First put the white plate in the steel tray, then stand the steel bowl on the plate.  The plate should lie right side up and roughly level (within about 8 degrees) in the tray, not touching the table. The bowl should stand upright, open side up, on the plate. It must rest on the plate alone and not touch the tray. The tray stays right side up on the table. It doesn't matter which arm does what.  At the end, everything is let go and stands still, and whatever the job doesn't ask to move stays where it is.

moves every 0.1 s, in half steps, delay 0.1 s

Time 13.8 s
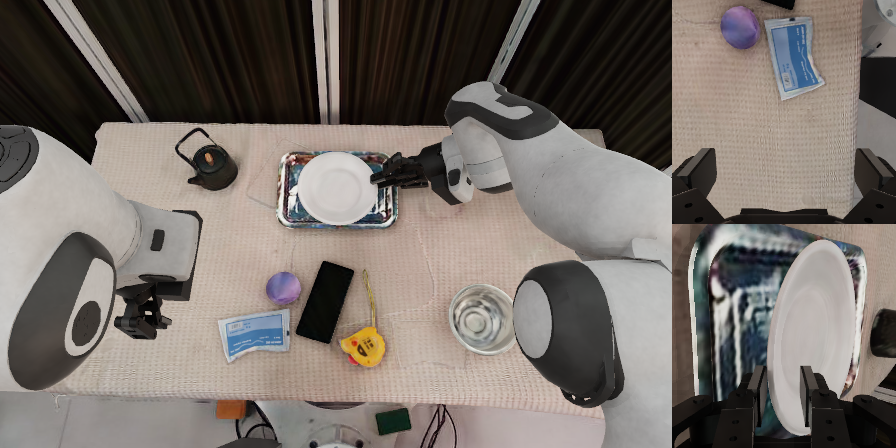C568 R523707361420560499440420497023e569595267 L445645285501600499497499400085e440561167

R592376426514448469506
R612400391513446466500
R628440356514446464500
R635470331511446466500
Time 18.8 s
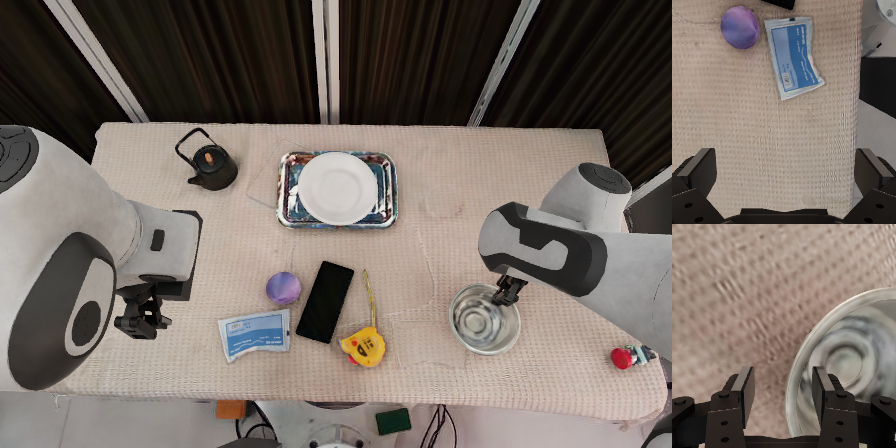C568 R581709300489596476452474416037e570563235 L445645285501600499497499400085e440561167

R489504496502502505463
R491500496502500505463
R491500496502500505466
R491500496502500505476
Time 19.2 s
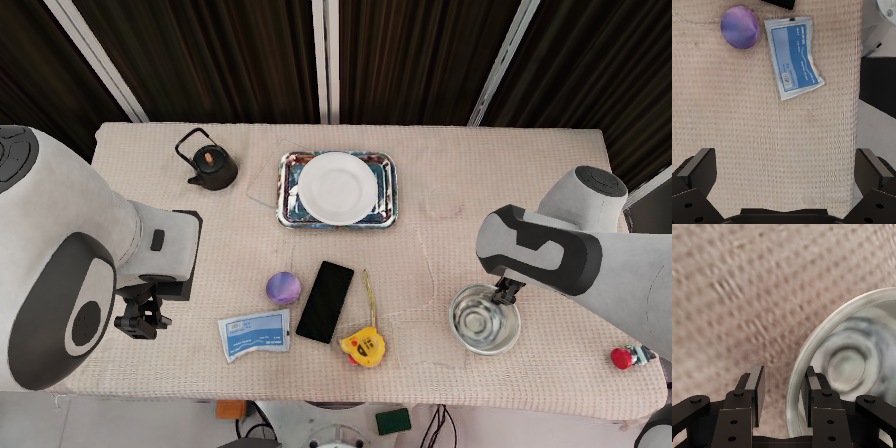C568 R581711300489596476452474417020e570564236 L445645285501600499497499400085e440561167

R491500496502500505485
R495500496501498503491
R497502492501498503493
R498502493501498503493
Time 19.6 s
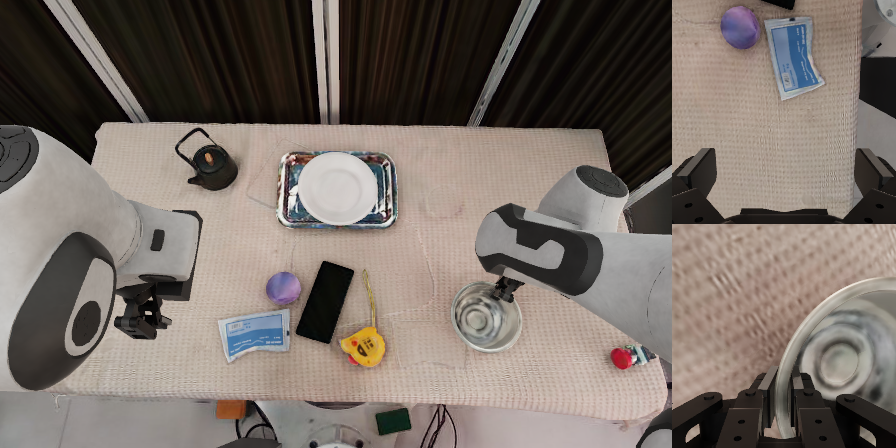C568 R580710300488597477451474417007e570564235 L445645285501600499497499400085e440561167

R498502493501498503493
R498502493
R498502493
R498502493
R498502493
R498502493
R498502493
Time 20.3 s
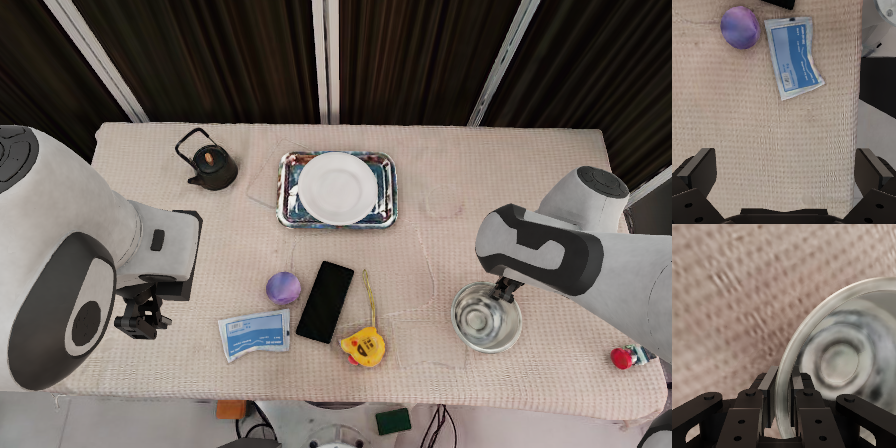C568 R580710300488597477452474416007e570563235 L445645285501600499497499400085e440561167

R498502493
R498502493
R498502493
R498502493
R498502493
R498502493
R498482493
R498462493
R488426504497510501493
R480390514497520501493
R445382548497534501493
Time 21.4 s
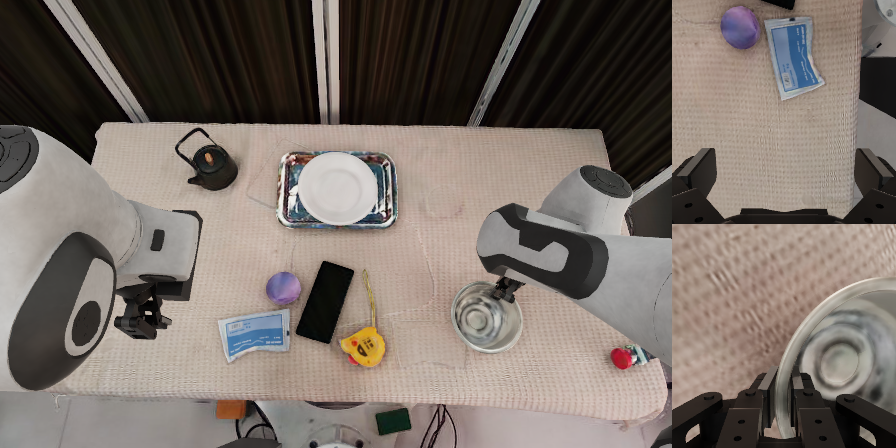C568 R579707300487597478451474417007e570562233 L445645285501600499497499400085e440561167

R414388579498544499493
R386420604498546499493
R370452616496544500493
R368478621494544500493
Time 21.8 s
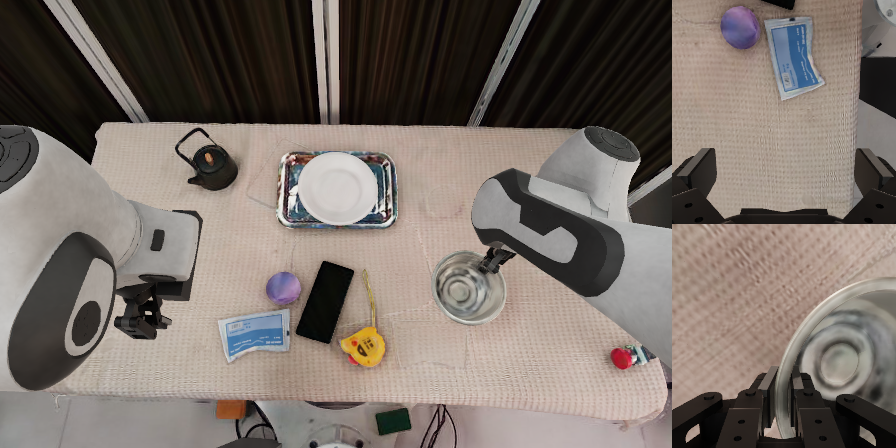C568 R567693311483597483436476427007e568560228 L445645285501600499497499400085e440561167

R373496627491546501493
R377504633489546500493
R377506637489548500493
R376504639491546501493
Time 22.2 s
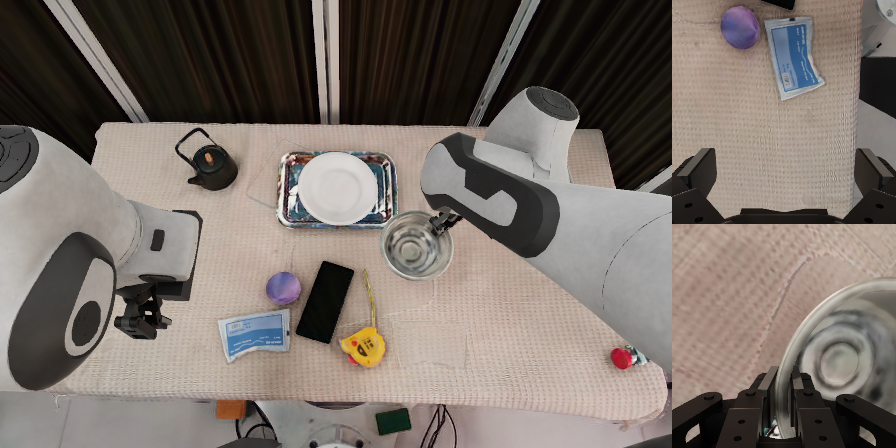C568 R547691328479597488422475442007e563564236 L445645285501600499497499400085e440561167

R374502640492546499493
R377510637492544499493
R378518635492544499493
R398534617491542501493
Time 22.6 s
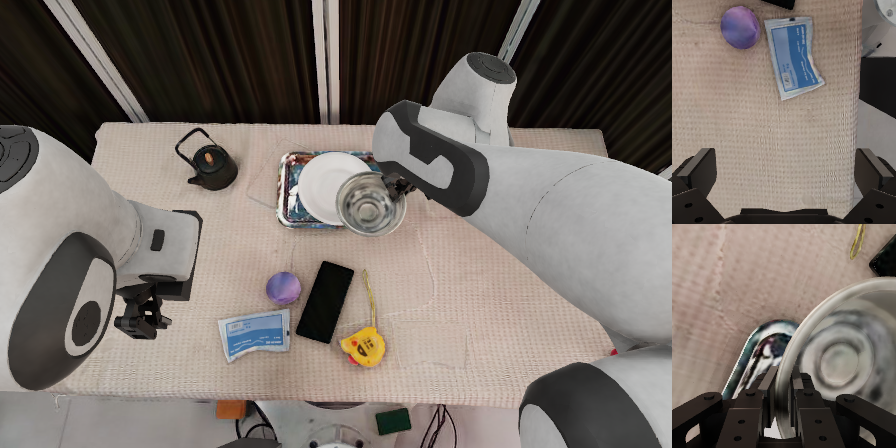C568 R528692346476597492412475461007e557573247 L445645285501600499497499400085e440561167

R417548601492540499493
R446550576494532500493
R467544558494526498493
R484524543496518499493
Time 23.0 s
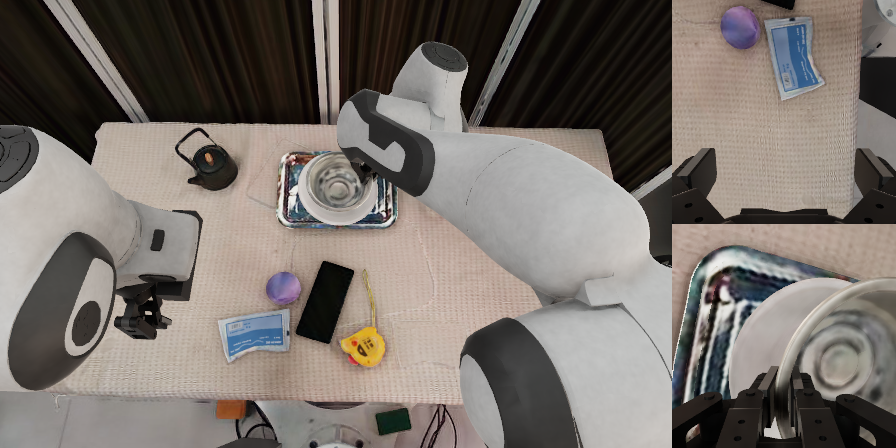C568 R515699357474596494406473477007e552583256 L445645285501600499497499400085e440561167

R494506534498512499493
R496494526501508498493
R498488523
R499488519
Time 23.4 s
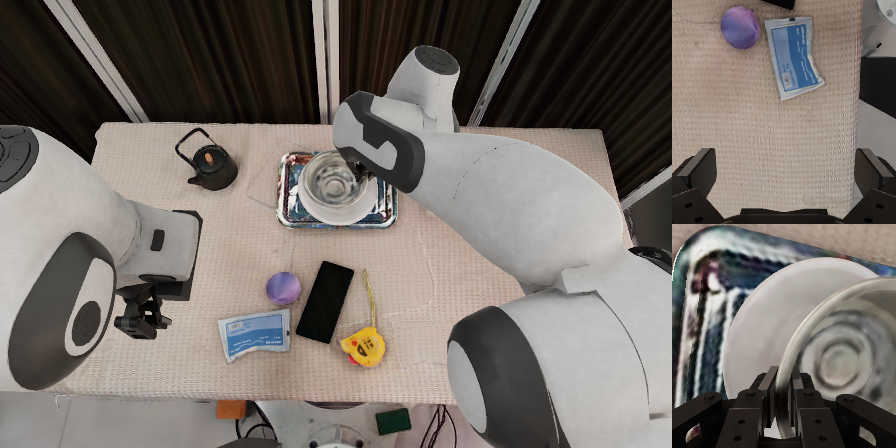C568 R514703359474596494406473481007e551587259 L445645285501600499497499400085e440561167

R500490517
R501492513
R501498509
hold
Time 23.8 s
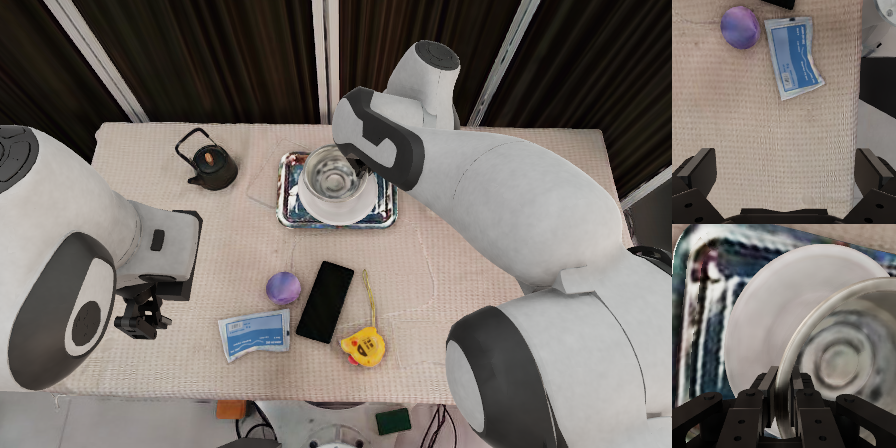C568 R514701362474596496405474483007e550587259 L445645285501600499497499400085e440561167

hold
R501502496
R501500496
R503498497
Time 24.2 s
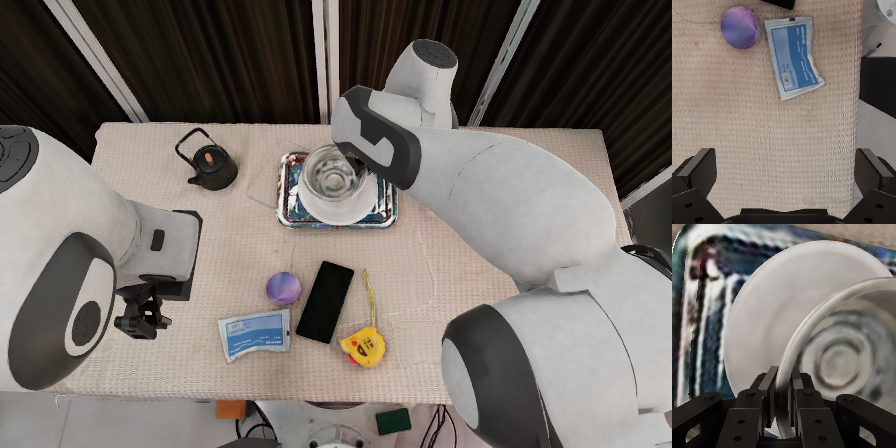C568 R514702362474597495405474484007e550588260 L445645285501600499497499400085e440561167

R503498499
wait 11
R505512498
R511526500
R511534500
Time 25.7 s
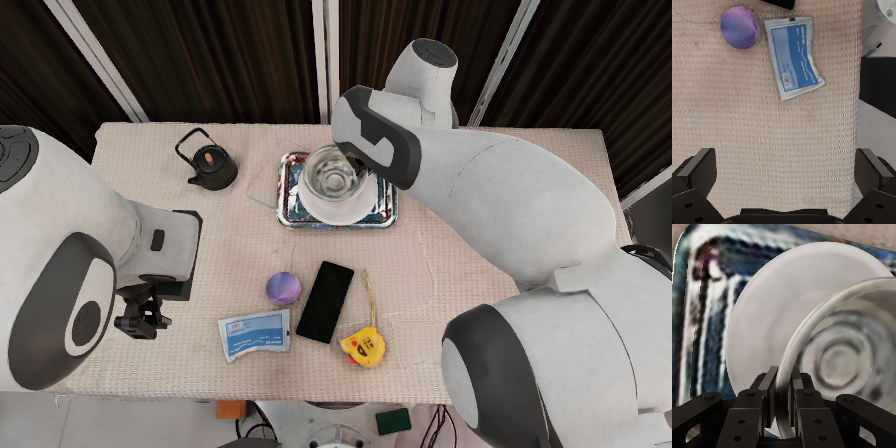C568 R514702362475597495405474483007e550588260 L445645285501600499497499400085e440561167

R513540501
R509540504
R506536507
R503526510
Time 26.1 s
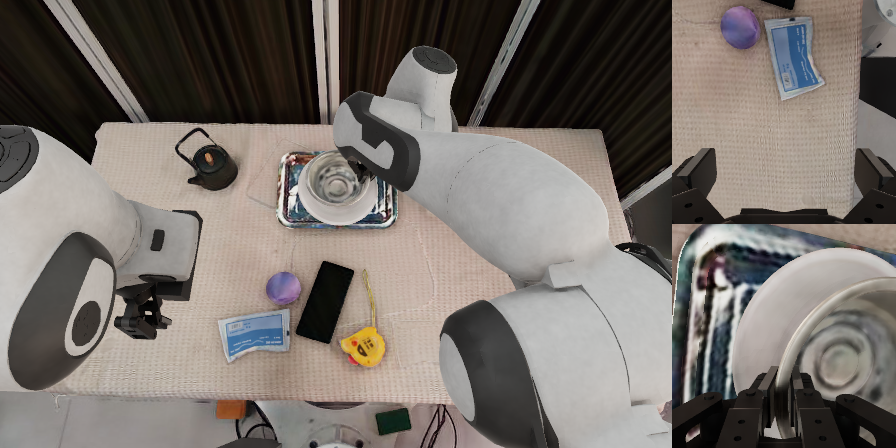C568 R515706361475597493405475484007e550589261 L445645285501600499497499400085e440561167

R500518511
R500512511505498504533
R499508513505498504533
R498506510503498503531
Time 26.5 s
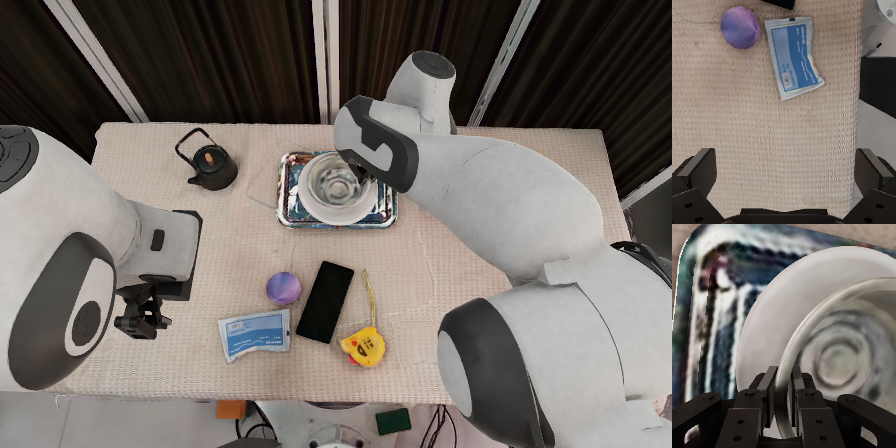C568 R516708361476597494404475484013e550590262 L445645285501600499497499400085e440561167

R498506506503498503522
R496504505501498503513
R495504502
R496502500
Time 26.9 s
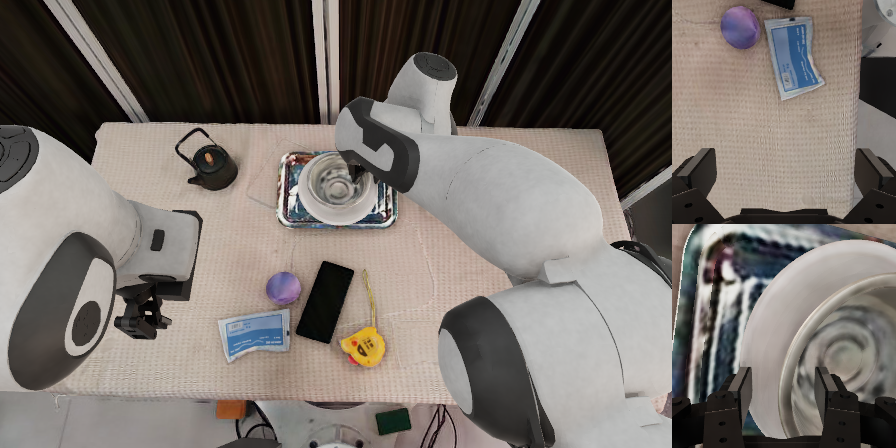C568 R516709362475597495405475483040e550591262 L445645285501600499497499400085e440561167

hold
hold
hold
hold
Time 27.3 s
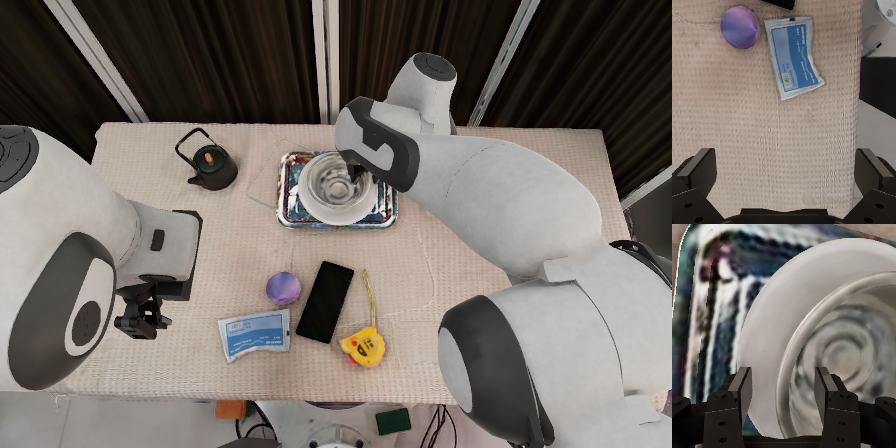C568 R516709362475597495405474483040e550591262 L445645285501600499497499400085e440561167

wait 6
R504484500
R508468501
R515446501
R520424497
R527400495
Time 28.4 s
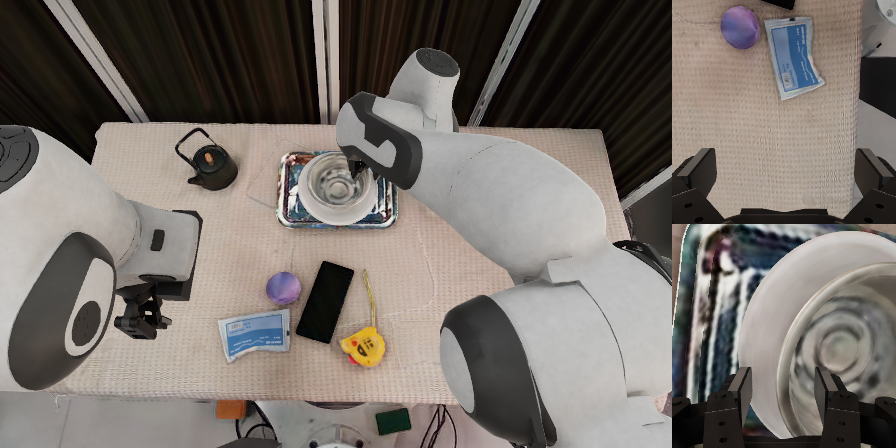C568 R516706364474596496405474483040e551590262 L445645285501600499497499400085e440561167

R533382491
R536386490
R535396488
R529424485
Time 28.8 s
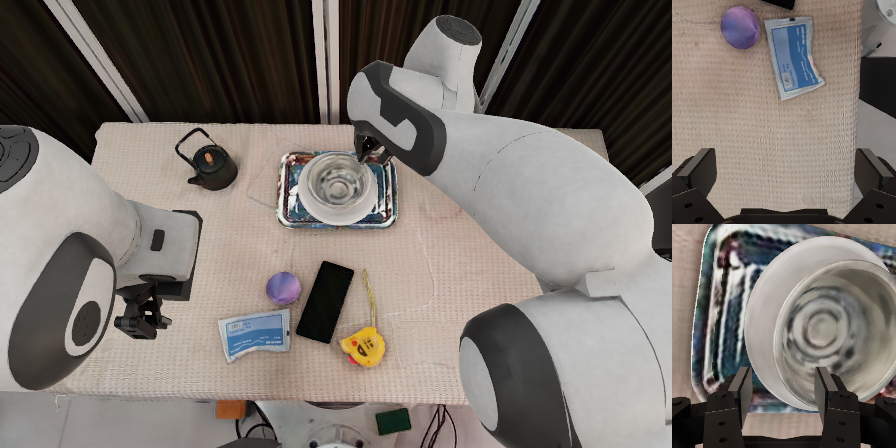C568 R519691365472596496406472483040e553585258 L445645285501600499497499400085e440561167

R525446484496500494500
R521472484496500494500
R518486486497500492500
R516494487497500492500
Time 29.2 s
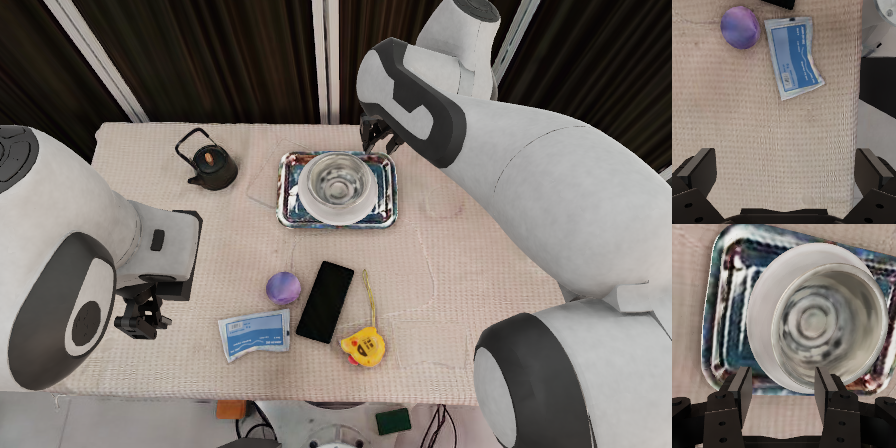C568 R521683365471596496406471483040e554581256 L445645285501600499497499400085e440561167

R514494486497500492500
R514494486497500492500
R514494486497500492500
R511494487498500493500
R508492490
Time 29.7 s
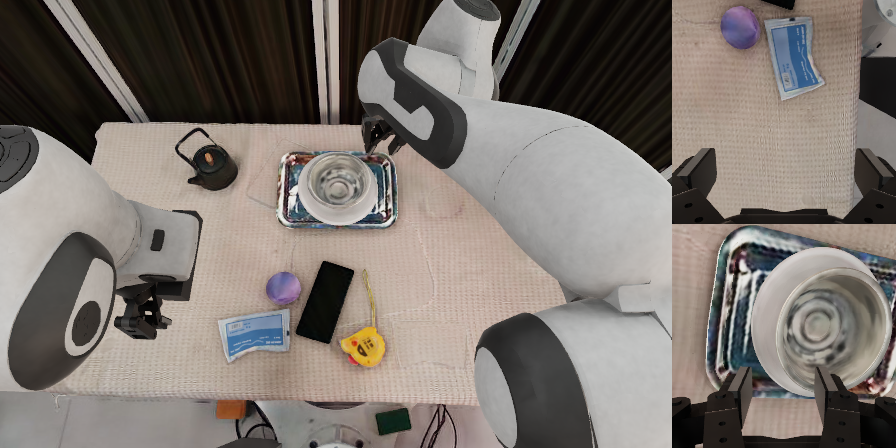C568 R522683364473596495406472482040e555581256 L445645285501600499497499400085e440561167

R503494493
R499498491
R498502493
R498504495
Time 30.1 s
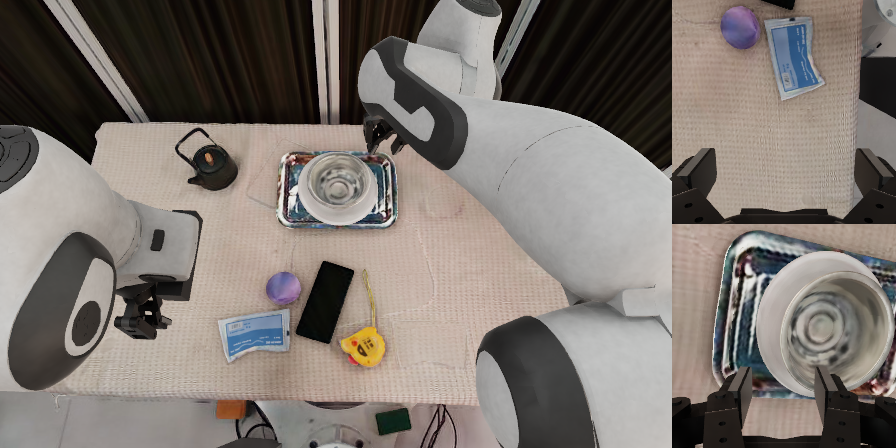C568 R523682364474597495405474483040e554580255 L445645285501600499497499400085e440561167

hold
hold
hold
R500500504
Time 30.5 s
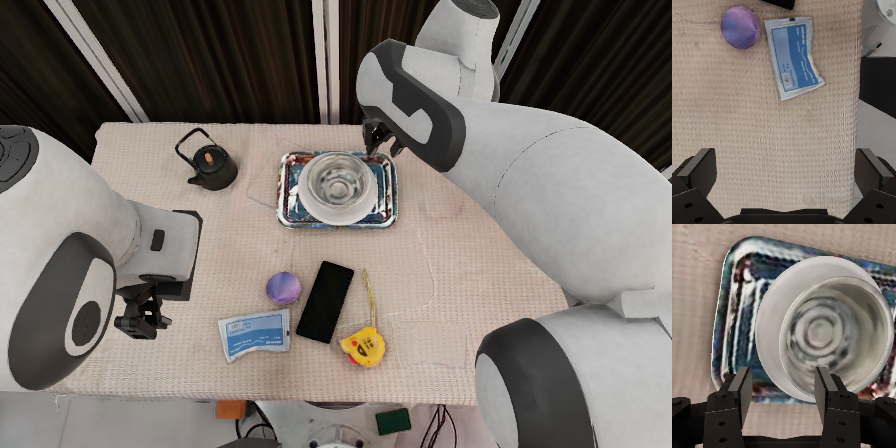C568 R523682363475597495405474483040e554580255 L445645285501600499497499400085e440561167

hold
hold
hold
hold
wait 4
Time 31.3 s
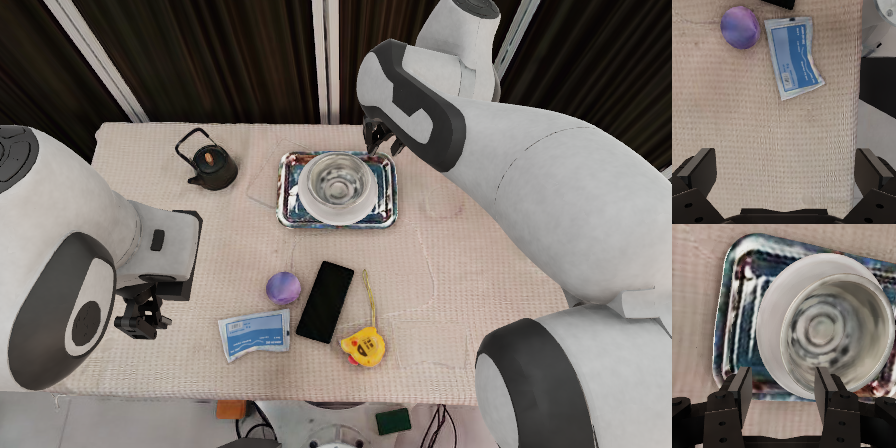C568 R523682363475597495405474483040e554580255 L445645285501600499497499400085e440561167

hold
hold
hold
hold
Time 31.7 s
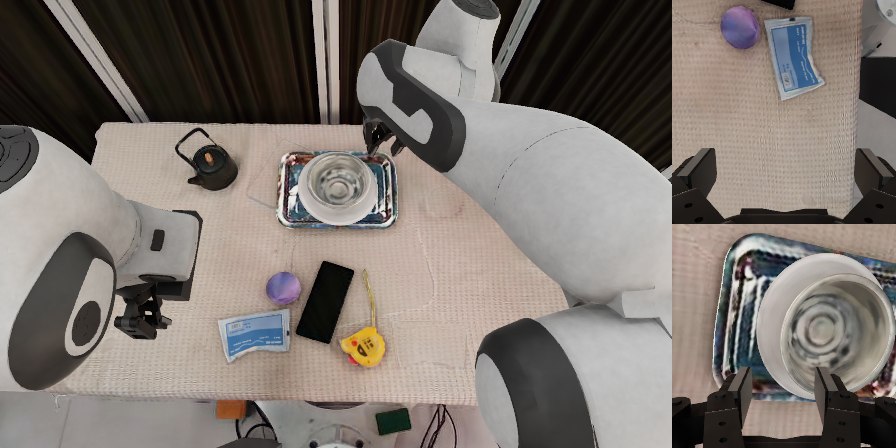C568 R523682363475597495405474483040e554580255 L445645285501600499497499400085e440561167

hold
hold
hold
hold
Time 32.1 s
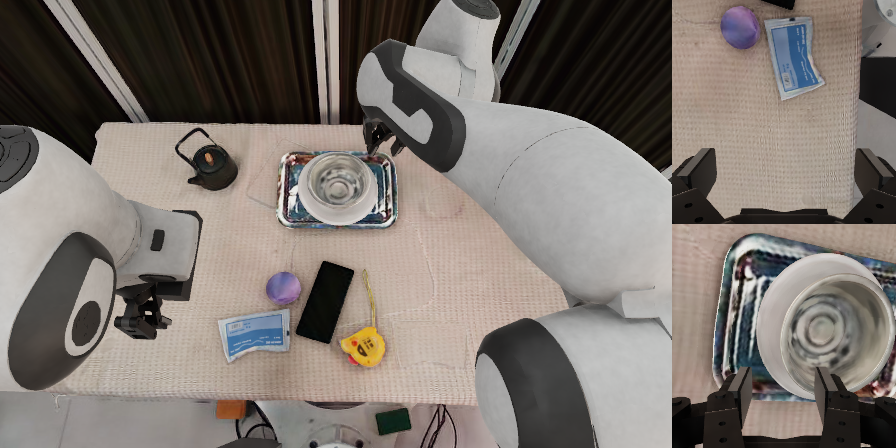C568 R523682363475597495405474483040e554580255 L445645285501600499497499400085e440561167

done
